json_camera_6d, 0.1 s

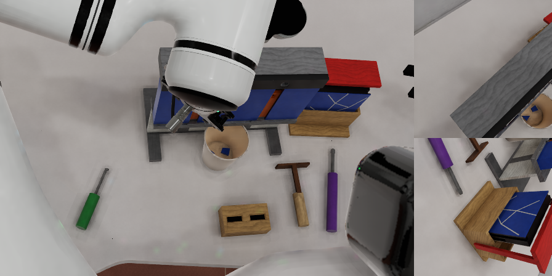R 337 -90 888, -67 -23 70, -38 -71 -60, 40. L -14 -43 688, -7 4 100, 77 64 3, 39. Camera 860, 18 -39 -90
{"right": {"position": [0.337, -0.090, 0.888], "rotation": [-0.633, 0.668, -0.390, -0.379, -0.707, -0.597], "gripper": 0.040}, "left": {"position": [-0.014, -0.043, 0.688], "rotation": [0.635, -0.769, 0.076, 0.769, 0.639, 0.029], "gripper": 0.039}}

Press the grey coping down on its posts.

{"right": {"position": [0.337, -0.089, 0.888], "rotation": [-0.634, 0.668, -0.390, -0.378, -0.708, -0.597], "gripper": 0.040}, "left": {"position": [-0.023, -0.044, 0.678], "rotation": [0.631, -0.772, 0.076, 0.772, 0.634, 0.031], "gripper": 0.040}}
